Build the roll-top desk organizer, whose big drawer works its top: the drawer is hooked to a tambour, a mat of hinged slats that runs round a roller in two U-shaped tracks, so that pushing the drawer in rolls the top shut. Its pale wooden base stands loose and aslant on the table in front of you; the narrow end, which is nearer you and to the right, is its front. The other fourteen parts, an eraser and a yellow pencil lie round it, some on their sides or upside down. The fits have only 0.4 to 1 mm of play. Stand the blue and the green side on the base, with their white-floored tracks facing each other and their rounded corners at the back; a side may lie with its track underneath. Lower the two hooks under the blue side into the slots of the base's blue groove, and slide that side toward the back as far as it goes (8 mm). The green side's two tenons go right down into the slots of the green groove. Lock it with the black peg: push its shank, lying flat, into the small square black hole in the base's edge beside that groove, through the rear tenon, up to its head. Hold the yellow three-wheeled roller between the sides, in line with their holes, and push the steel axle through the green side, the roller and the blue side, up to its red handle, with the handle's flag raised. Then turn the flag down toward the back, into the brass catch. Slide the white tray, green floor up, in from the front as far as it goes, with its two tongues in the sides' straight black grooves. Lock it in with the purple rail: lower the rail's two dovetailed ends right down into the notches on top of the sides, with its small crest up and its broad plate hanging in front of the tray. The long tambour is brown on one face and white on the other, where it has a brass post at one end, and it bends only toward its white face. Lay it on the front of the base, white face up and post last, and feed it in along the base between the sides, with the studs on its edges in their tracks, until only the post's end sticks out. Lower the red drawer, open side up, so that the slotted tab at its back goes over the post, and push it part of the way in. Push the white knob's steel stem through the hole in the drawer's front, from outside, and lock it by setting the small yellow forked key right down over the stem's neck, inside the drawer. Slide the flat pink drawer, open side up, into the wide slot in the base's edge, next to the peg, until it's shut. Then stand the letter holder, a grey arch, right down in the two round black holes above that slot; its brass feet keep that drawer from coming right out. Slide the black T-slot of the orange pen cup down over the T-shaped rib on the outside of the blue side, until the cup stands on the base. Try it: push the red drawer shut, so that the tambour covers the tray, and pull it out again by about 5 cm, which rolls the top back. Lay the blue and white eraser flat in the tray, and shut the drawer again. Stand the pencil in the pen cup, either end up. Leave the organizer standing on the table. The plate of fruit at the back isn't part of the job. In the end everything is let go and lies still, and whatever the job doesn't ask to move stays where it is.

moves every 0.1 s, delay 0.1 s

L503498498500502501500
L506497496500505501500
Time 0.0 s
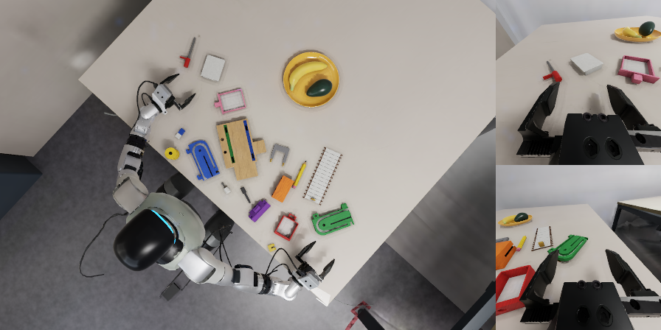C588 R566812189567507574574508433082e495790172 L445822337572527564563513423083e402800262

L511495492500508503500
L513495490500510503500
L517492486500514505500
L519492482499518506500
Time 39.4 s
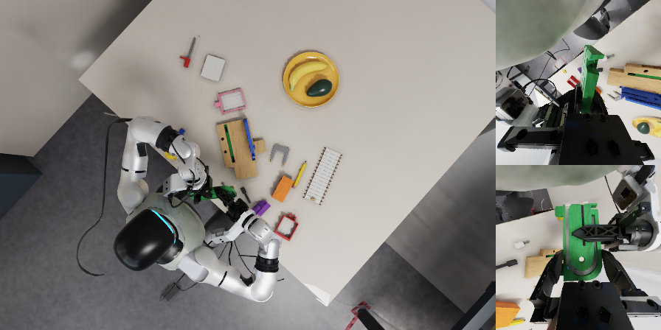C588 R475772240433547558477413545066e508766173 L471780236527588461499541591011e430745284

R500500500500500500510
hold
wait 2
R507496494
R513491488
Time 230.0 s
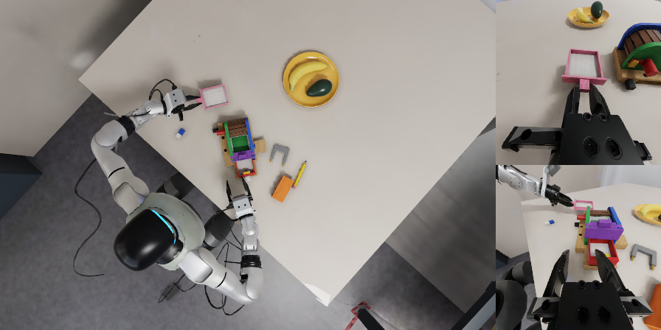C588 R489810252467527591594505533045e500780167 L454816321583548527525510404016e392771277

L471477487506500497490
L482482493505500497490
L485486487504501497490
L482491479503501497490
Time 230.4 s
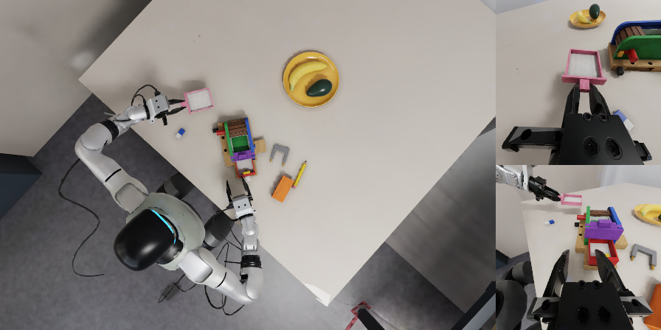C588 R489810252467527591594505533045e500780167 L446811316584546528524514404016e386761274

L475494471503501499490
L485494480
L490497476501501498490
L490503469499502498490
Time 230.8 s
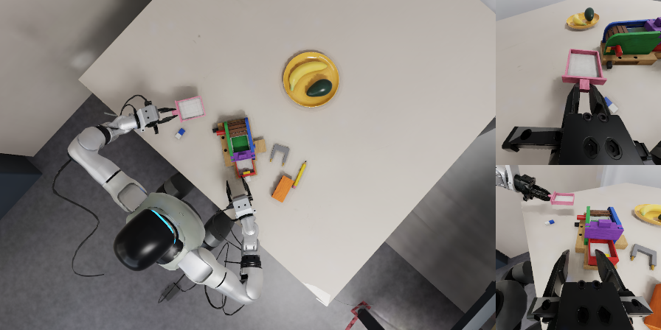C588 R489810252467527591594505533045e500780167 L440809309585545529524516404016e385756273

L488507459498503499490
L492505471498502499490
L498508470497503499490
L503513467495502499490
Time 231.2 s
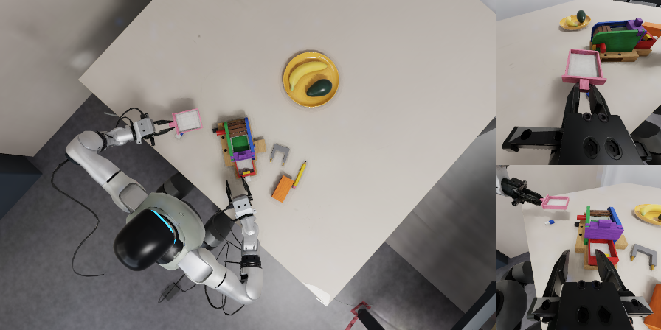C588 R489810252467527591594505533045e500780167 L437810298586543526522515404016e384756272

L505518459493503498490
L502515470495502500490
L507519474495502500490
L512522476494501500490
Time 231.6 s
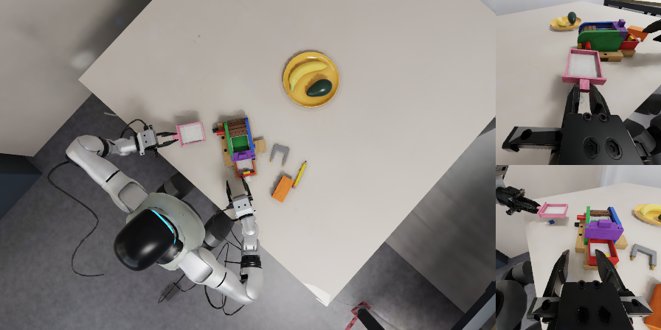C588 R489810252467527591594505533045e500780167 L440814288589540522520510402016e383760271

L515524474493501500490
L510519480495501501490
L508517484496501502490e495517491
L507516487496500502490e496517491
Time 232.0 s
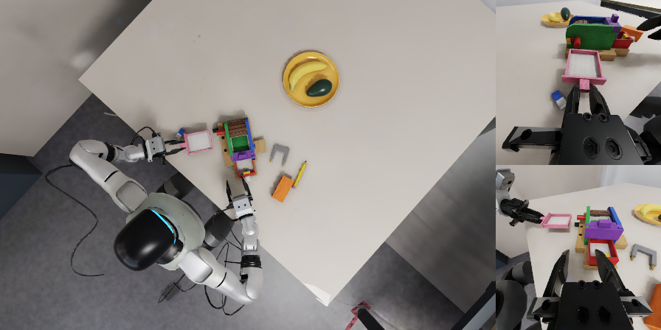C588 R489810252467527591594505533045e500780167 L446820282590540519519504402016e381767269

L508513491
L507511493498501500490
L504510492
L500509494
